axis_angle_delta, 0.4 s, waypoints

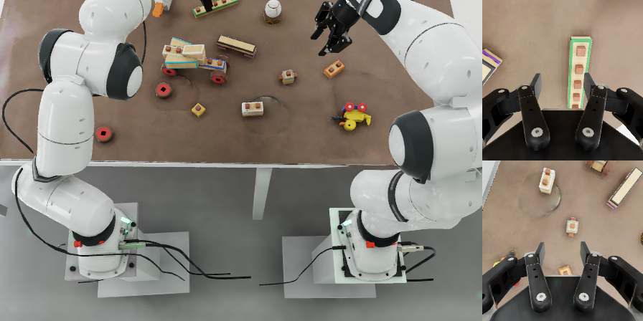R 449 -231 192, -13 41 -90, 95 31 0, 55. L 704 106 74, 8 -17 -98, 91 42 0, 58. Camera -275 -21 1153, 36 0 -93, 1 -100 0

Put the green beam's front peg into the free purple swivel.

right position: 0.0 0.0 0.0; rotation: 0.38 -0.08 -0.92 0.1; gripper: 5.6
left position: 2.9 -1.3 -0.9; rotation: -0.89 -0.42 -0.17 4.1
